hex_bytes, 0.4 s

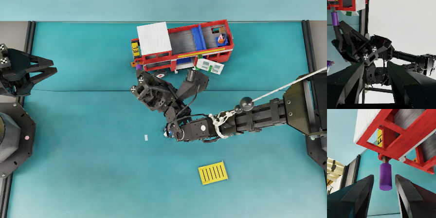R -59 705 311, -50 25 83, 57 82 10, 23. L -256 578 275, 92 17 34, 16 -99 6, 26. Camera 809, -1 96 29, 100 1 0

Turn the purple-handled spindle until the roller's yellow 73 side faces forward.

7FF8007FF7ED7FF7F4FFF80080080080080080097D
